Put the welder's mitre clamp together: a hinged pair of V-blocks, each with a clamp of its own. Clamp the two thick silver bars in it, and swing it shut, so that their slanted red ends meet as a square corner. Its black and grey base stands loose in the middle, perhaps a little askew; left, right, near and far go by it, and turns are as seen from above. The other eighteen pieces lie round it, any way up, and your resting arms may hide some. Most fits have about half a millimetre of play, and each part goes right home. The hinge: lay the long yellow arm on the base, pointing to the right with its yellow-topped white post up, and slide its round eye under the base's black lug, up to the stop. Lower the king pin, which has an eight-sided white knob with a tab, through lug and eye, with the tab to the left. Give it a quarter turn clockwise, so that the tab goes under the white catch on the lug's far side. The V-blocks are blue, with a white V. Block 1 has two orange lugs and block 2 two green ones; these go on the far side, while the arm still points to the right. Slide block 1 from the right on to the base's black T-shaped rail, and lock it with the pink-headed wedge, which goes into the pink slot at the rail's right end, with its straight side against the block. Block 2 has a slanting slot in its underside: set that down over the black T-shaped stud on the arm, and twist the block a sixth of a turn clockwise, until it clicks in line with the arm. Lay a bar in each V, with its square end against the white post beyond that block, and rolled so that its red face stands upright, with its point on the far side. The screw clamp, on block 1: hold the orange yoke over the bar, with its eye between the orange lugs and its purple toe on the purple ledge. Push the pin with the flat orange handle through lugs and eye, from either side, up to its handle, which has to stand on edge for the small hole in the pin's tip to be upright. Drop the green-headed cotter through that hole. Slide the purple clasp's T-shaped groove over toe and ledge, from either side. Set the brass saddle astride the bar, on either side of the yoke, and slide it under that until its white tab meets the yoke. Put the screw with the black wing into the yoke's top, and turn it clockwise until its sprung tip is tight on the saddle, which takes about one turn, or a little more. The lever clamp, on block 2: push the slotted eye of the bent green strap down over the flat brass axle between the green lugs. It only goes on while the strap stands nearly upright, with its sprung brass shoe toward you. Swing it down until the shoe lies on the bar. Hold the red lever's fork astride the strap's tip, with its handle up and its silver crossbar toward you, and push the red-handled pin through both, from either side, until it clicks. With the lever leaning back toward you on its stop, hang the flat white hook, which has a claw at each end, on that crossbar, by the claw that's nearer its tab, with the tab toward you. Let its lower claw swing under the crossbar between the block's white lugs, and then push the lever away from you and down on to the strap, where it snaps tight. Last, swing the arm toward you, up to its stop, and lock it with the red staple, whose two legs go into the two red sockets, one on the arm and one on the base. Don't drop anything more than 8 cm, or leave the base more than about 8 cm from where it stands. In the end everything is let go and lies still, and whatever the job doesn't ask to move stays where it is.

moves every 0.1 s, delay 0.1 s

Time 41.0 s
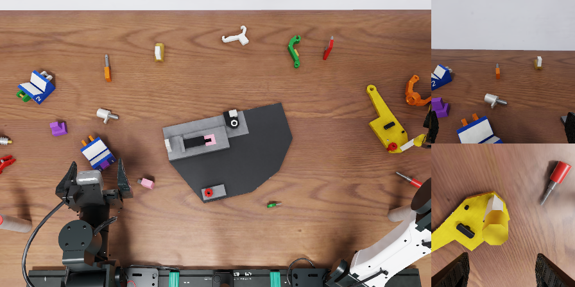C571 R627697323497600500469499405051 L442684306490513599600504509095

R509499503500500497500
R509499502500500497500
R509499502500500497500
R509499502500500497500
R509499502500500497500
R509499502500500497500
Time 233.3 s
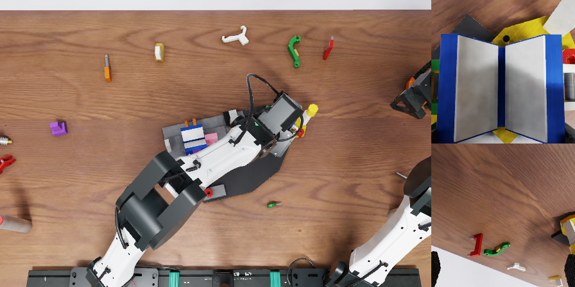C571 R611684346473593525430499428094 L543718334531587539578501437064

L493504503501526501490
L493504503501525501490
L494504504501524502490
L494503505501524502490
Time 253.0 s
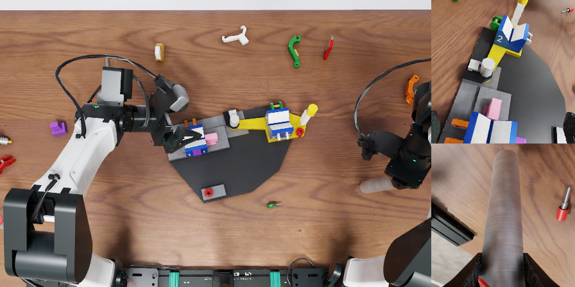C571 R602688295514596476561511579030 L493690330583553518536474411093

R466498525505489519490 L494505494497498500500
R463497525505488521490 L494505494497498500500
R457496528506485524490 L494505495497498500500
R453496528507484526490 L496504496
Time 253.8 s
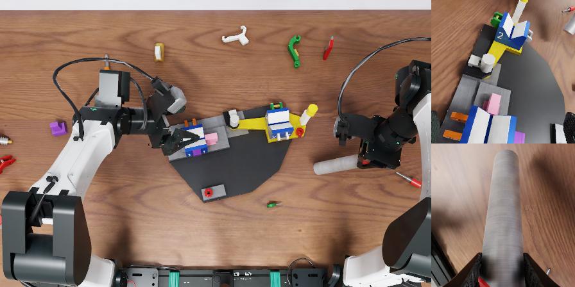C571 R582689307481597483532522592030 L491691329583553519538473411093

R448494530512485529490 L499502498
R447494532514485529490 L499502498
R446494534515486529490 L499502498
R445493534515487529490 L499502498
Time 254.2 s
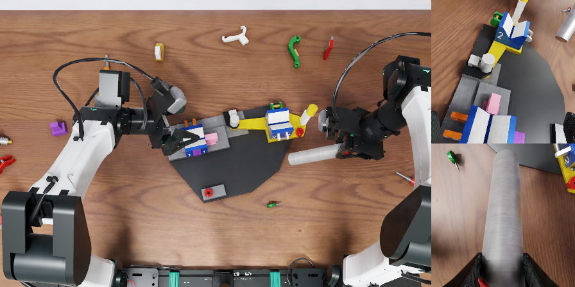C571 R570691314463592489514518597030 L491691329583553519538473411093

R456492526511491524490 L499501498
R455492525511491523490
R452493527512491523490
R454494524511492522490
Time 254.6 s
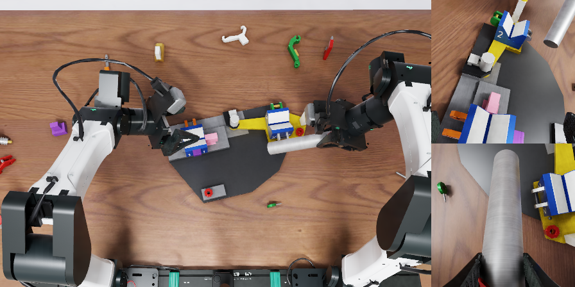C571 R560692321450586495502507600030 L491691329583553519538472412093

R451496520508492523490
R449497518508492523490
R447500517507492523490
R444501511505492524490
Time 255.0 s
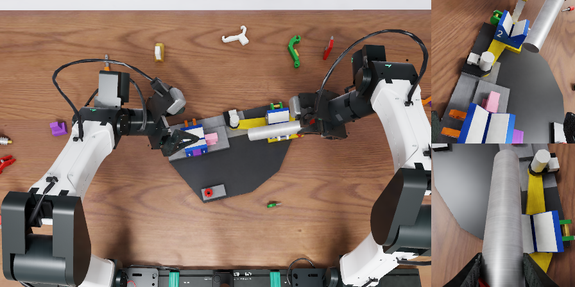C571 R549693329440580501494494600030 L491691329583553519538472412093

R442500509503492524490
R441500507502491524490
R453497503499494520490
R453497499498494520490
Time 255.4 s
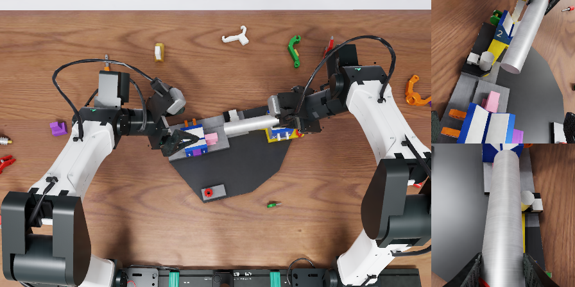C571 R536697333430572502485483598030 L491691329583553519538472412093

R450496498499494520490
R443498497499492522490
R453497492495493519490
R458497489493494518490
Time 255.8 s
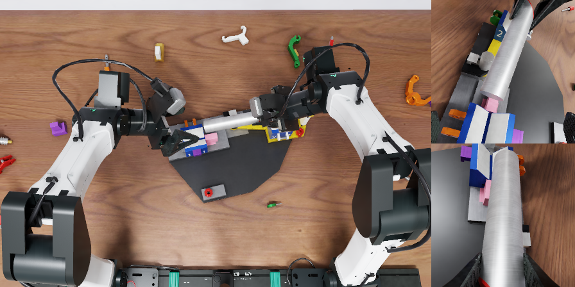C571 R523699335424564502481475595030 L491691329583553519538472412093

R462496490494494517490
R462496490494494516490
R465497487493493515490
R469496488492494514490
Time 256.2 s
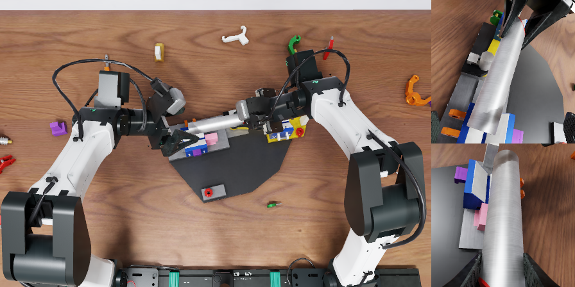C571 R515700334420559500479472594030 L491691329583553519538472412093

R475495490493495513490
R480496491493496512490
R483499490493496511490
R484501490493496511490
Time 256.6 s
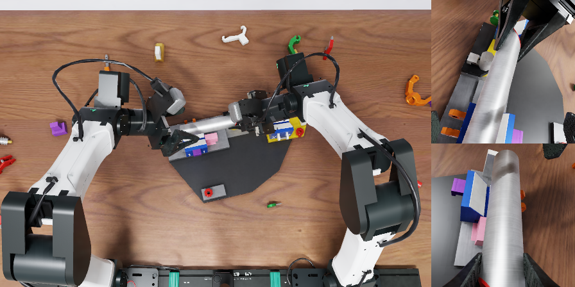C571 R512701334418557499479472594030 L491691329583553518538472412093

R484502490493496510490
R484501490493495510490
R485499490494495510490
R486496491494496510490
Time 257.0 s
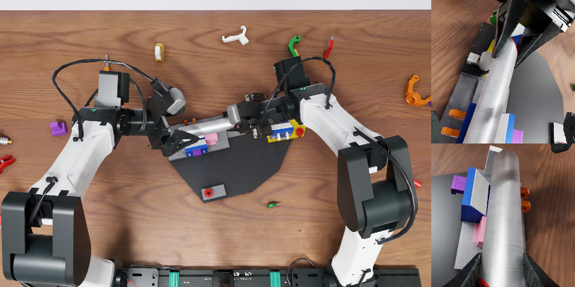C571 R511704334418557498479473594030 L491691329583553518538472412093

R487494491495496510490
R487492491494496510490
R487491491494496510490
R487491492494496510490
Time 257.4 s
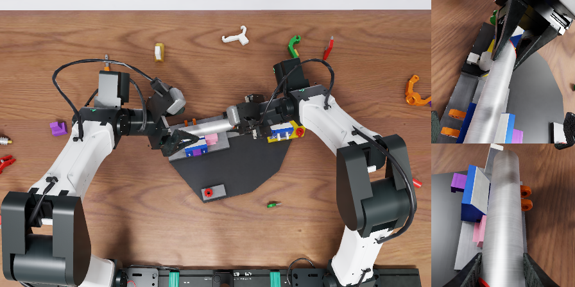C571 R511705334417556498479473594030 L491691329583553518538472412093

R487491492495495510490
R487492492495495510490
R487491492495496510490
R487491492495496510490
R487491492495496510490
R487491491495495510490
R487491491495495510490
R487491491495495510490
R487491492495495510490
R487491492495495510490
R487491492495495510490
R487491492495496509490
R487491492495496509490
R488490493496496509490
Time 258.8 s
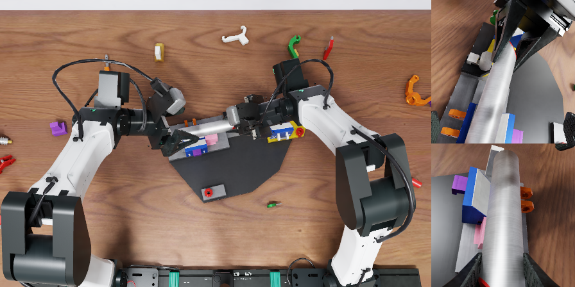C571 R510705333417556497479474594030 L491691329583553518538472412093

R490490494496496509490
R490491494496497508490
R490491495496497508490
R491490495497497508490
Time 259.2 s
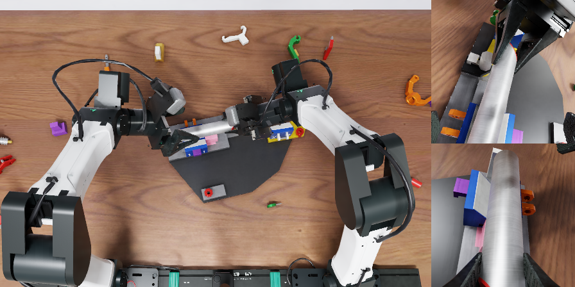C571 R510705333417555497479474594030 L491691329583553518538472412093

R491491495497497508490
R490491495497497508490
R493493496497498506490
R495495497498498504490
R496496498499499503490
R496495498499498504490
R494494497498498505490
R493492496498497506490
R492492496498497507490
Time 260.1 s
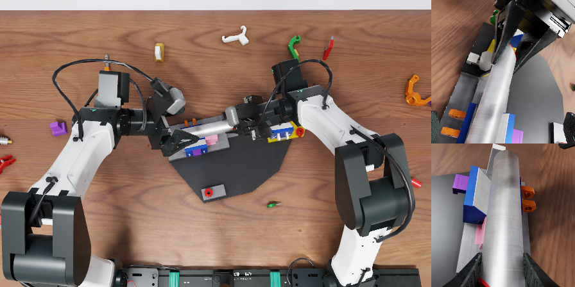C571 R510706333417556497479474594030 L491691329583553518538472412093

R492491496497497508490
R491490496497497508490
R491490495497497508490
R490489495497497509490
R489489495497496509490
R489488494497496510490
R489488495497496510490
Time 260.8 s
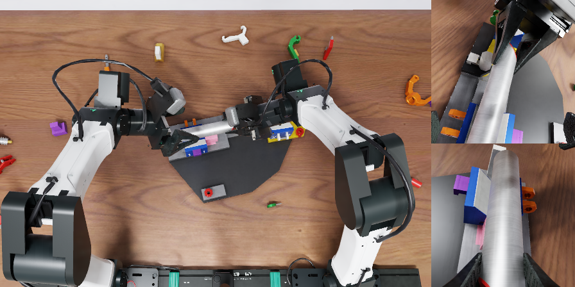C571 R510706333417556497479474594030 L491691329583553518538472412093

R490489495497496509490
R490490495497497509490
R490490496497497508490
R490490495497497508490
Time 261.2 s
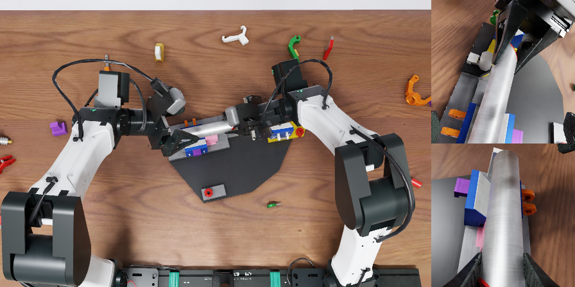C571 R510705333417555497479474594030 L491691329583553518538472412093

R491490495497497508490
R491491495496497508490
R491491495496497508490
R490490495497497508490
R491490495497497508490
R491491495496497508490
R491491495496497508490
R491490495497497508490
R490490495497497508490
R491490495497497508490
R491490495496497508490
R491490495496497508490
R490490495497497508490
R490490495497497508490
R491491495496497508490
R491491495496497508490
R490490495497497508490
R490490495497497508490
R491490495496497508490
R491490495496497508490
R493493496498498506490
R495495497498498504490
R497497498499499503490
R496496498499499503490
R495494497498498505490
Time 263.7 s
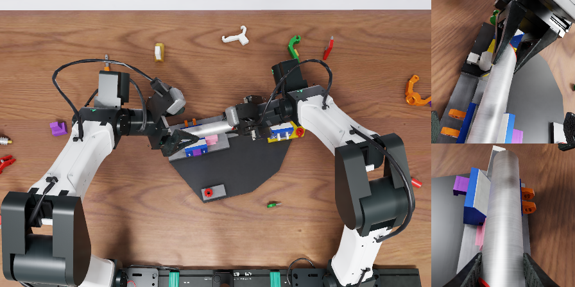C571 R510706333417556497479474594030 L491691329583553518538472412093

R493492496498498506490
R493491496498497507490
R492491495497497507490
R491490495497497508490
R491490495497497508490
R491489495497497509490
R490489495497496509490
R490489494497496509490
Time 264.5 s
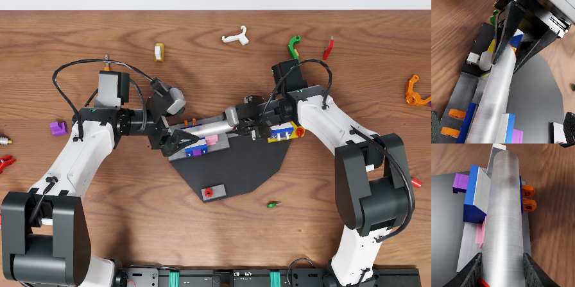C571 R511706333418556497479474594030 L491691329583553518538472412093

R489488495497496510490
R489488495497496510490
R489489495497496509490
R490489495497497509490
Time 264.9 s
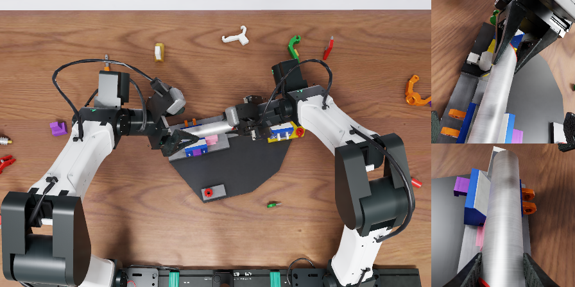C571 R510705333417555496479474594030 L491691329583553518538472412093

R490490496497497508490
R490490495497497508490
R490490495497497508490
R490490495497497508490
R490490495497497508490
R490490495497497508490
R490490495497497508490
R492491495497497508490
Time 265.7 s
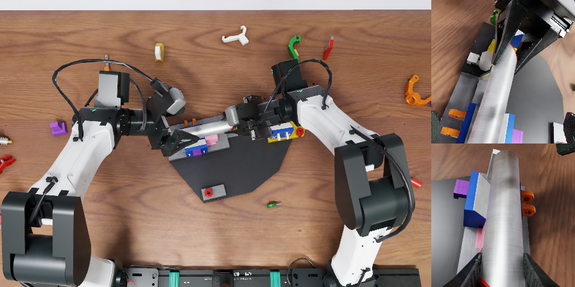C571 R509705332416554496479474594030 L491691329583553518538472412093

R494493497497497506490
R496494499498498504490
R497495500500499503490
R497493502501499503490
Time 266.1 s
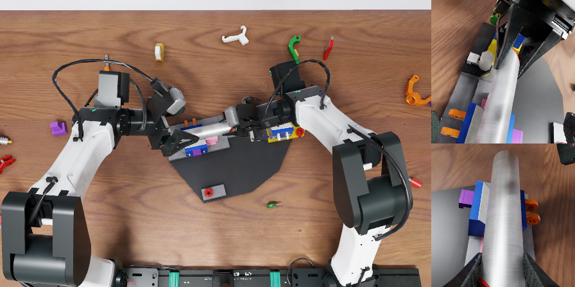C571 R508705331414551493478477595030 L491691329583553518538472412093

R497492502501499503490
R498493501501499503490
R498493501
R498493501
R498493501
R498493501
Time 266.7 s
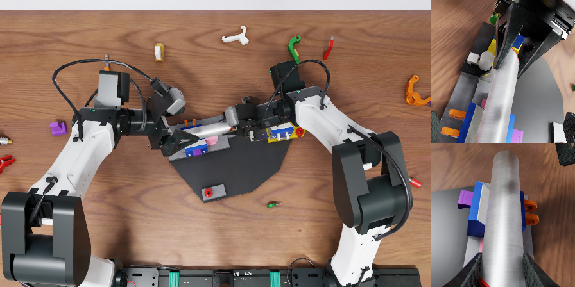C571 R508704331414550493478476595030 L491691329583553518538472412093

R498494501
R498495502
R499496502
R499496502
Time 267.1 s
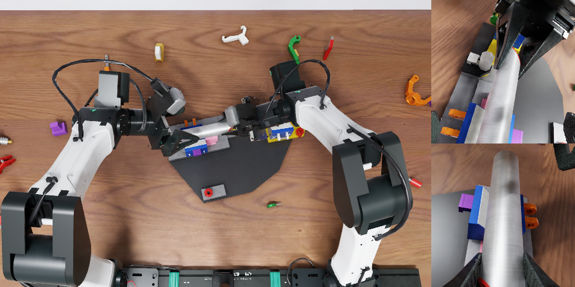C571 R508704331413549492478476595030 L491691329583553518538472412093

R499496502
R497502502
R495508502502499501490
R494515499
R495522496498499501490
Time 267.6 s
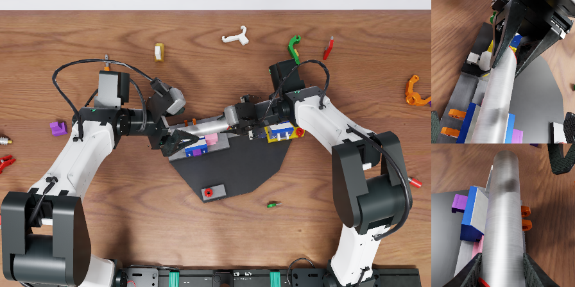C571 R506704333412548494478471593030 L491691329583553518538472412093

R498523494496500500490
R500522492495501499490
R501519492495501498490
R501517492495501497490
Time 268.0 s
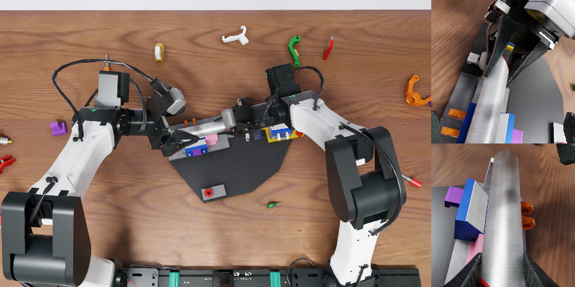C571 R505708333412547494478470593030 L491691329583553518538472412093

R501519493496501497490
R502520493496501497490
R500518492496500497490
R498515491496500497490
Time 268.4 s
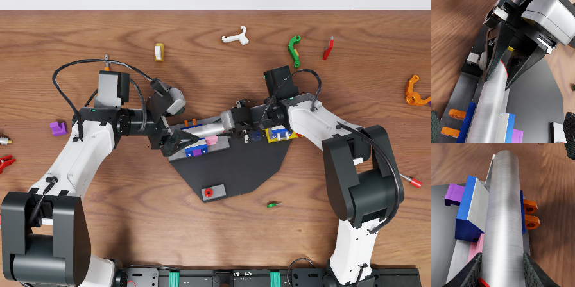C571 R505710332412547494478471593030 L491691329583553518538472412093

R496512491496500498490
R496511490496500498490
R496510489496499498490
R493509488496498499490
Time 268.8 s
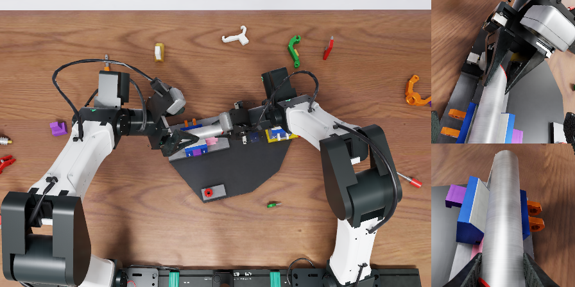C571 R504710332412547493478471593030 L491691329583553518538472412093

R494511488496499498490
R495513488496499497490
R496516488496499496490
R497517488496499495490
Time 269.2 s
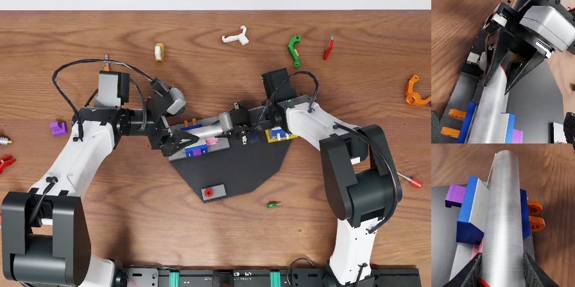C571 R504711332412547493478472593030 L491691329583553518538472412093

R497517489496499495490
R496517489496499495490
R496517489496499495490
R496517489496499495490
R496517489496499495490
R496517489496499495490
R497516489496499496490
R497516489497499496490
R495514488496499496490
R494511487495498497490
R493509487495498498490
R491506486495497499490
R492508487496497498490
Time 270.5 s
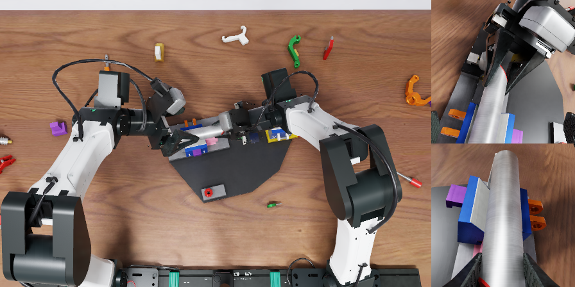C571 R504711332412547493479473594030 L491691329583553518538472412093

R493511487496497497490
R493512488497497497490
R494513489497498497490
R493513490498498497490
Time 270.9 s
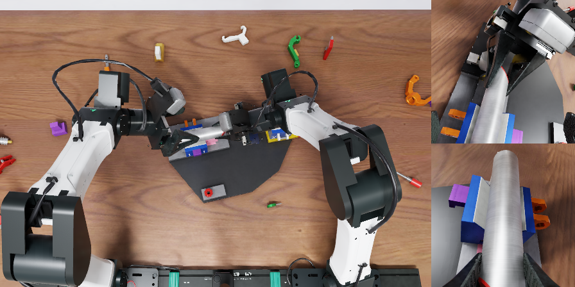C571 R504711331412548493479475594030 L491691329583553518538472412093

R493513489497498497490
R494513489497498497490
R493513489497498497490
R493513489497498497490
R493513489497498497490
R494513489497498497490
R494513489497498497490
R492510489497497498490
R491508489497497499490
R490505489497496500490
R489503488497496500490
R490505489497496500490
R491507489497496499490
R491509489497497498490
R492511489497497497490
R492511489497497497490
R492511489497497497490
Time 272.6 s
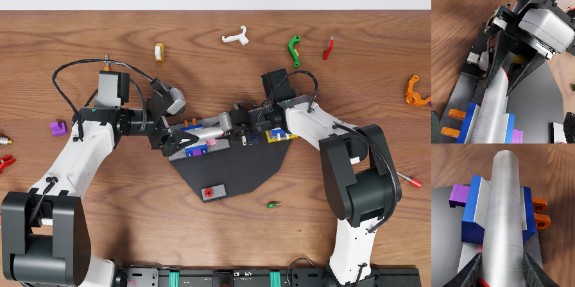C571 R504712331412548492478476595030 L491691329583553518538472412093

R492511490498497498490
R492510490498497498490
R492511489498497497490
R492511490498497498490
R492510490498497498490
R492510489498497497490
R491508489497497498490
R490506489498496499490
R489503489498496500490
R488501489498495501490
R489503489497496500490
R489505490498496500490
R490507490498496499490
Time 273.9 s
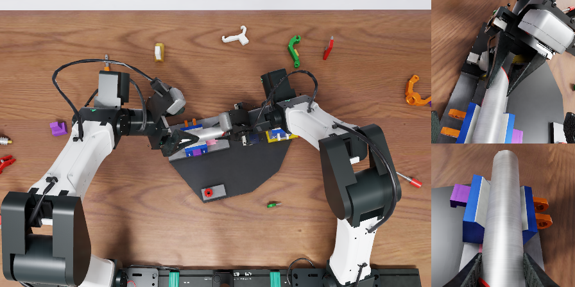C571 R504712331413548492478477595030 L491691329583553518538472412093

R491510489497497498490
R491509489498497498490
R491509489497496498490
R491509489497496498490
R490509490498496498490
R490509490499497498490
R490509490499497498490
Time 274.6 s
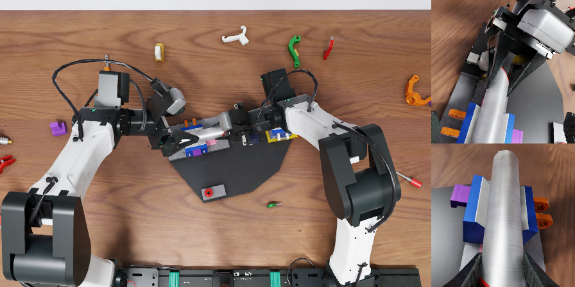C571 R504712331413548492478477595030 L491691329583553518538472412093

R491509489498497498490
R491509489498496498490
R493511490498497498490
R495512491499498497490
R496513491499498497490
R498514492499499496490
R501516493499499496490
R501516493499500495490
R501516493499500495490
R501516493499500495490
R501516493499499495490
R501516493499499495490
R501516493499500495490
R501516493499500495490
R501516493498500495490
R501516493499500495490
R503518495499500494490
R505520496499501493490
R506521497499502493490
R508523498498502492490
R510525499498503491490
R510526500499504490490
R510526500499504490490
R511526500498503490490
R510526500498504490490
R510526500499504490490
R510525500499503490490
R510525500499503490490
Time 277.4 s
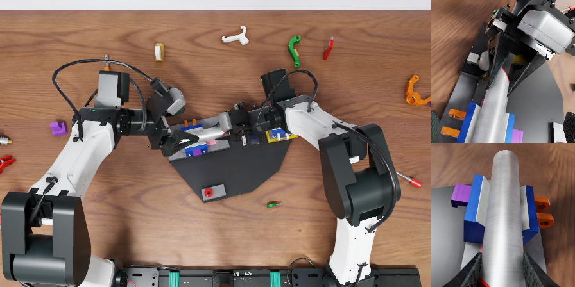C571 R504712331413548491478477595030 L491691329583553518538472412093

R510525500499504490490
R510525500499503490490
R510525500499503490490
R510525500499504490490
R510525501499504490490
R510525500499504490490
R510525500499503490490
R510525500499504490490
R509519501499503493490
R508514501499502495490
R506507501500501498490
R504501502500500500490
R504502501500500500516
R504502502500500500516
R504502502500500500514
R506505504
R506506505502502497500
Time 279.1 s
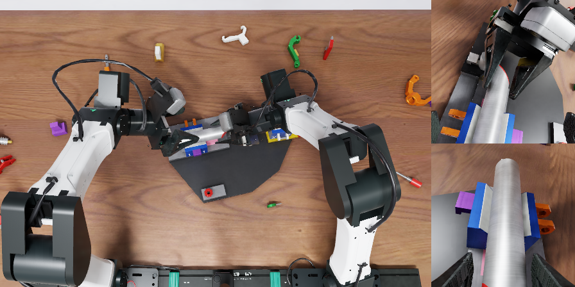C571 R503711330411545489478478595044 L491691329583553518538472412093

R506507506502502496500
R508501506502502496500 L493500501499499501500
R510494506502502496500 L485500501499498503500
R512484507503502496500 L473499502499496506500
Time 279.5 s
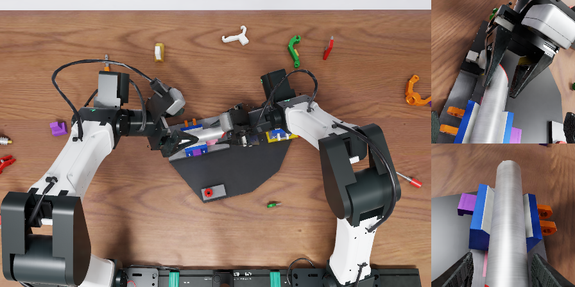C571 R504711328412545488477482596044 L489692327582555517539468414093

R513473510505502497500 L465497504500496509500
R519466516507504498506 L460494504501496511500
R524461522509507498506 L457494503502496513500
R527462526510508498500 L458495502502497514500
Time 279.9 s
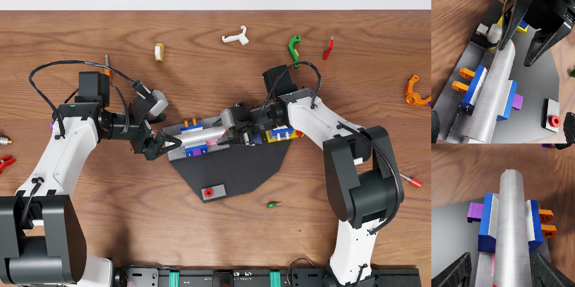C571 R506704329412545488478484596050 L477692325576562517548463420093

R530463526509509498529 L457495498501498515500
R533465525508509497529 L457494494500499515500
R534465525507510497514 L456496492499499516500
R533465523508509497516 L456497490498500517500
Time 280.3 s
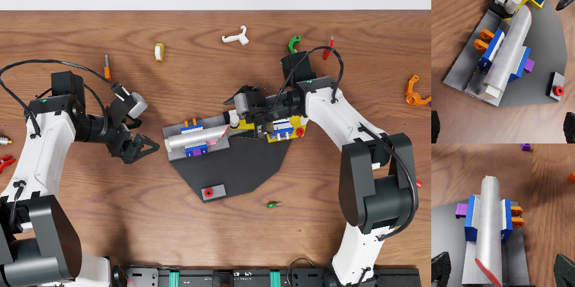C571 R514695335411545495486484598079 L464692321568572515556463425093

R531467519508509497516 L456498487496500517500
R527471516508507497508 L461499488496500516500
R524475513507506496500 L461501486494501517500
R522478512506506496500 L460502482492501518500
